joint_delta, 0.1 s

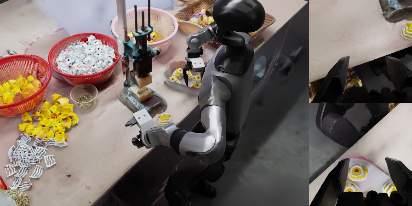R joints -31 -78 51 -20 6 -5 65, 139 -152 76, -26 36 -90, 83 56 -2, 58. L joints 50 80 29 -33 -60 25 -17, 189 222 112, 52 -37 -77, -58 -82 1, 58. Camera -149 805 1004, 31 -61 -73, -90 -44 0

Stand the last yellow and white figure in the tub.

R404666568322413885525506 L500500500500500500500499
